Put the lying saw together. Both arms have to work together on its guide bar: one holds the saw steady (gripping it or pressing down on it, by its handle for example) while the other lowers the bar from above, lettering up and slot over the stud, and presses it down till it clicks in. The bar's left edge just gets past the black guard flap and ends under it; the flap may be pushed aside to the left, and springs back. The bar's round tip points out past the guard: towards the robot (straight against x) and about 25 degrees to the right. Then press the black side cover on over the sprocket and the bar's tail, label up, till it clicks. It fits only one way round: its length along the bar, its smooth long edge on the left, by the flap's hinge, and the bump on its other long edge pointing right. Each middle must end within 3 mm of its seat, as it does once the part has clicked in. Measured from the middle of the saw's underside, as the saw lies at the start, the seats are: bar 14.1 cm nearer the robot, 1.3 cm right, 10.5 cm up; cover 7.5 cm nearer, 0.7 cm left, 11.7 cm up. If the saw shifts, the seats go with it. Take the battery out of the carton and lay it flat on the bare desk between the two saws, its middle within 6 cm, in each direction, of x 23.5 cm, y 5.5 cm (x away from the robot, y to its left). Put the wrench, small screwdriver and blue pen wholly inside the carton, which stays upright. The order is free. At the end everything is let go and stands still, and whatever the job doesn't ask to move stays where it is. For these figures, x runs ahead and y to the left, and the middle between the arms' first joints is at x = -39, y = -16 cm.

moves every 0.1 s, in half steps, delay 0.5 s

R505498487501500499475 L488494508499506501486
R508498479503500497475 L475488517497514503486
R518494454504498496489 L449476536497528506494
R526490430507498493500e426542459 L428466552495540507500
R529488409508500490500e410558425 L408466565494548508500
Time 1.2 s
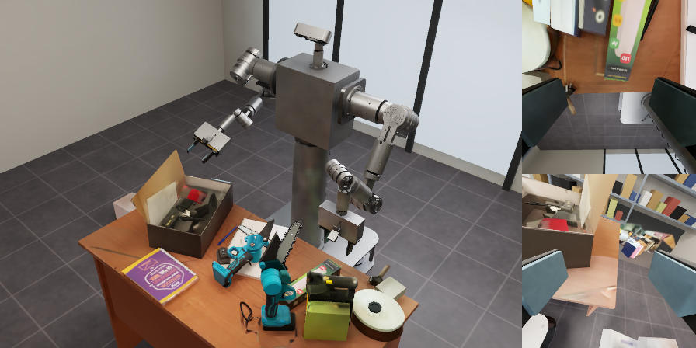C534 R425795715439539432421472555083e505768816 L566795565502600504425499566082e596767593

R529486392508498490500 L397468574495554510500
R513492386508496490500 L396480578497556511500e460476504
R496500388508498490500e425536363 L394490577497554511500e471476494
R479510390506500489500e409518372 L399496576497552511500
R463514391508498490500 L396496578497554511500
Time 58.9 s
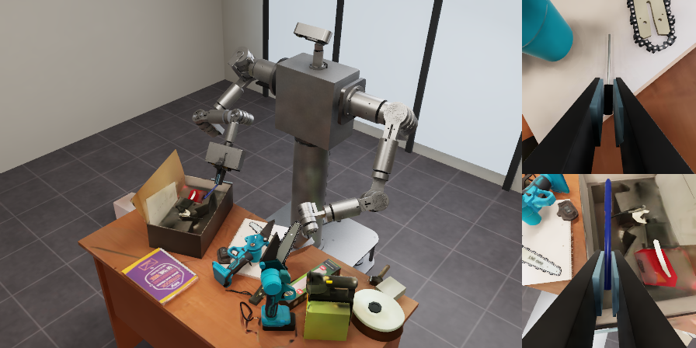C534 R453793658476581446409500542006e432758739 L515828584466586539584509554008e598754578

R480566505
R490548504
R497534503
R500518500500500500516
R501504501500500500516
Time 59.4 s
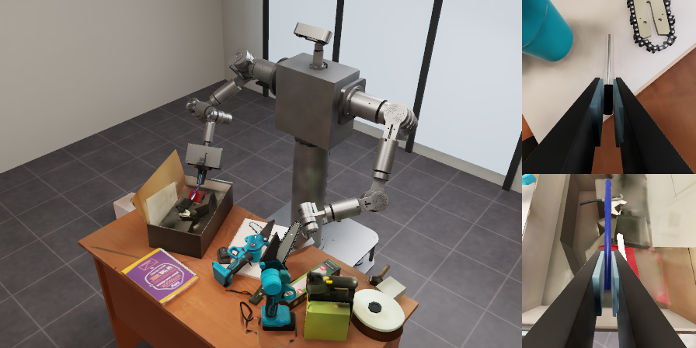C534 R435801666483581443404500529006e423757763 L515828584466586539584509554008e598754578

R500500500500500500508
hold
hold
hold
hold
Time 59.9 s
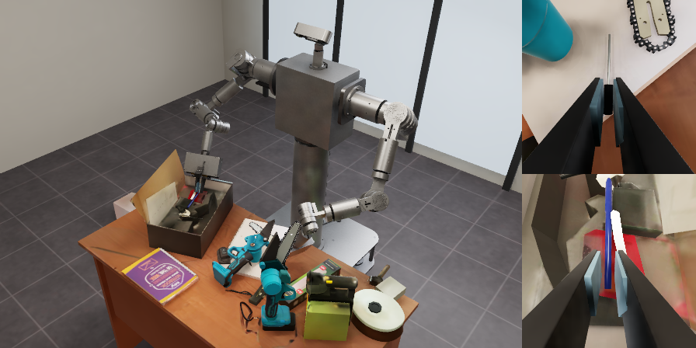C534 R433810667483581444404501529017e426761767 L515828584466586539584509554008e598754578

hold
hold
hold
L500500500500500500514
L500500500500500500508
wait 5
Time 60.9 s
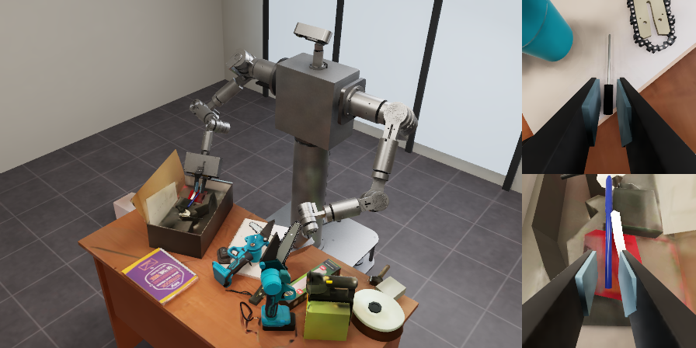C534 R433810667483581444404501529020e426761767 L515828584466586539584509554016e598754578

L500502500500502494500
L500504500501504489500
L497502500502506487500
L497502500503506489500
L496500501500502494484
L496498501500500500484
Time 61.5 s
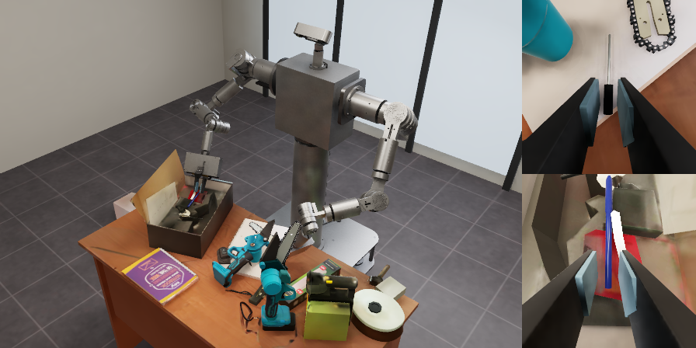C534 R433810667483581444404501529020e426761767 L516829584468586539584507554016e597753578

L500500500500500500493
L500500500500500500493
L500500500500500500493
hold
hold
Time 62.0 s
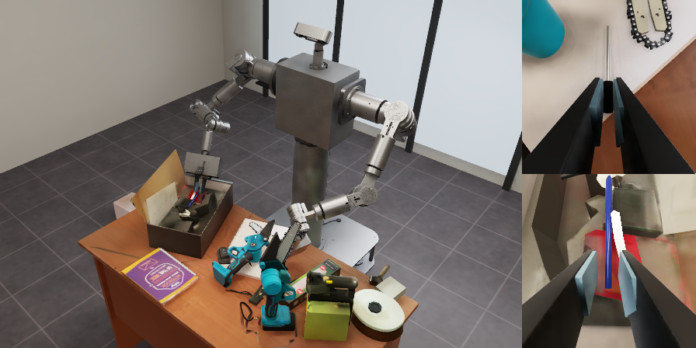C534 R433810667483581444404501529020e426761767 L516829584476588541586500550008e588749580

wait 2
R500486500 L502488496
R503472500 L506476492
R526458484500488503513 L516450482
R551448470501476501513 L523428474
R577446454500464500500 L523414471
R598446441500456500500e505490420 L521402473498500504493
R604446439501454501500e513488410 L501418501498500513493e539498484
R608446437500454500500 L484434530498498518493e536518498
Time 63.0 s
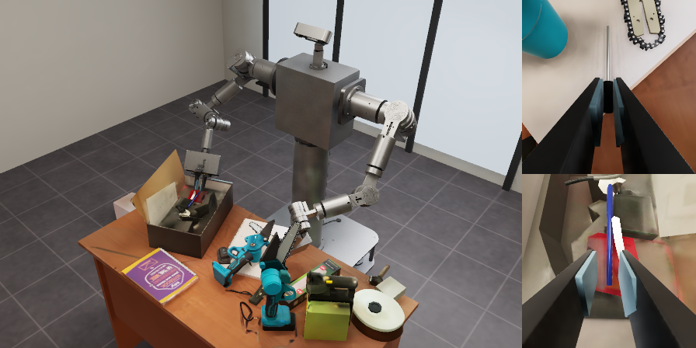C534 R434806667484581444404500528025e425760764 L517825583477588541587499550008e590748578

R604444439499454501500 L460452566499498525493
R602446440501454501500 L445466591498498531493
R591452445501458501500 L443474601498498531493
R580456452499464501500 L444476599497498532493
R557470467500476500500 L444474602498498531493
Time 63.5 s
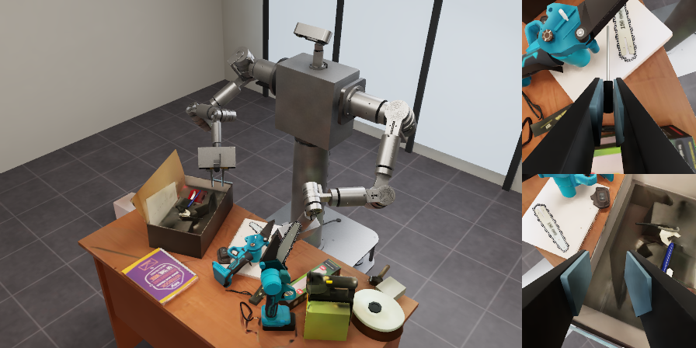C534 R457793653505582443400499490033e425754746 L520802580471587540586506550008e600744571

R536480481500486500500 L441474605498498531493e484572569
R516492491500494500500e512500486 L447476591499498528493e481570574
R503498497 L456478583502498526493
L470486554499500517493
L483494535500500508493
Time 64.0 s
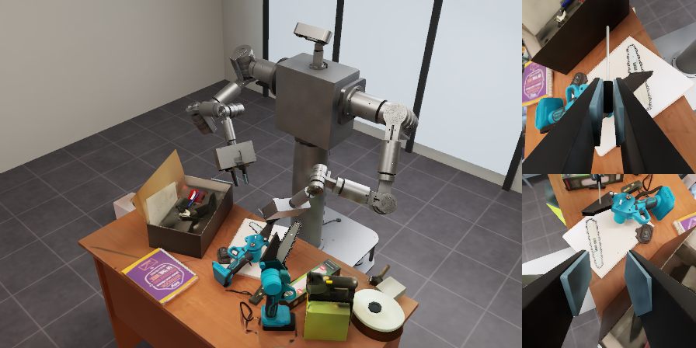C534 R482781640525583450411499454033e429743724 L504793604445576536579532553008e604757578

L492496515e492516526
L498500504e496510517
hold
hold
hold
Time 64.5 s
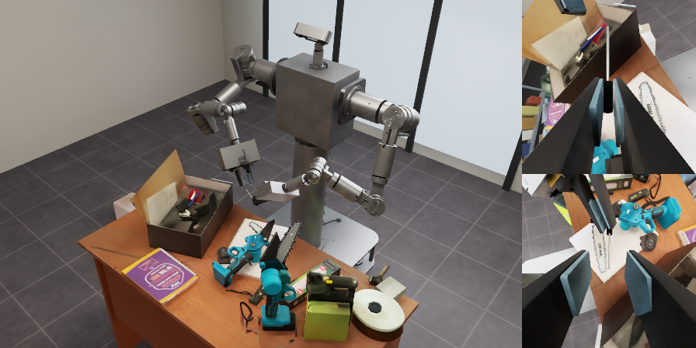C534 R485779638527583451414499450033e431742720 L493788624430563534569549553008e601770592

R502506493
R505514487
R509524481
R511530474
R509524481
R509518489
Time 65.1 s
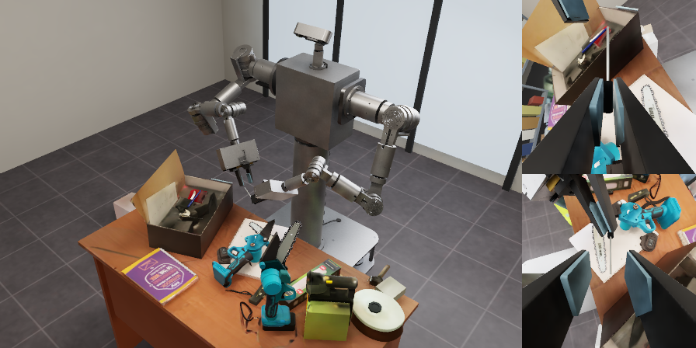C534 R485779637527583451414499450033e431742720 L492788625429562534569549553008e600772595

R503510494499500501466
R501502499499500501466
R500500500500500500482
hold
hold
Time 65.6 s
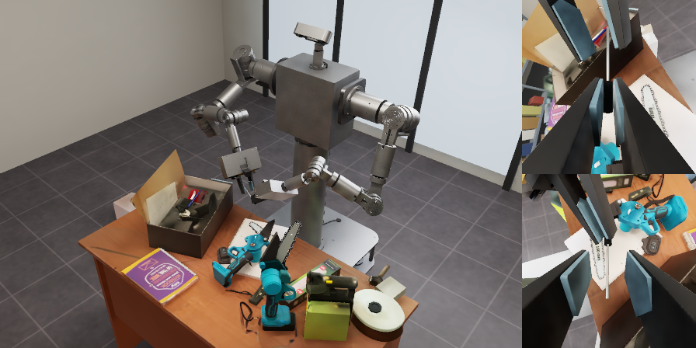C534 R487785632527583451413499450033e434743718 L492788625429562534569550553008e600772595

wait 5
L500500500500500500516
L500498500500500500516
L500500500500500500508
hold
hold
hold
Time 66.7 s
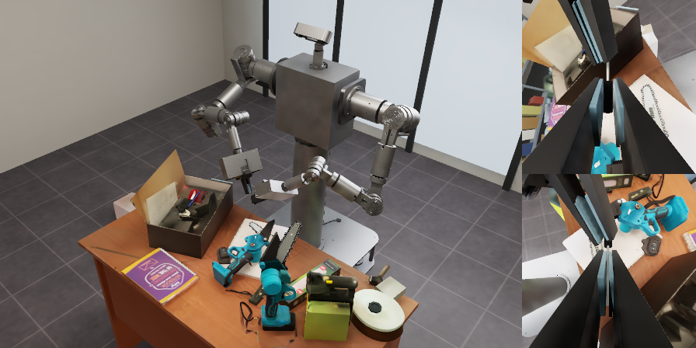C534 R487786632527583451414498450001e435744718 L492788625429562534569550553015e600772595

L510492496
L517484492
R488504508499506499499 L519486483500498497500
R475508514497512500499 L521490476500496494500
R447518531496524498499e472522552 L485530468497486484517e472500514
R423526546493534498499e465534578 L449570462494478476517e440500535
R402534559493542498499 L437580466496476474505
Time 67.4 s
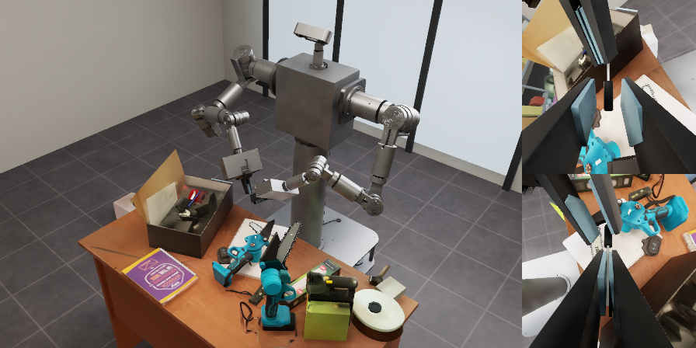C534 R487786632527583451414498450001e434745720 L494786624429562534569550553023e599771595

R395538566492548497499 L437584463496476474500
R392540568490548498499 L437584463494476473500
R392540568492548497499 L437584463496476471500
R393542570492548497499 L443570470497480476500
R393540570492548497499e532548601 L452558474495482480500
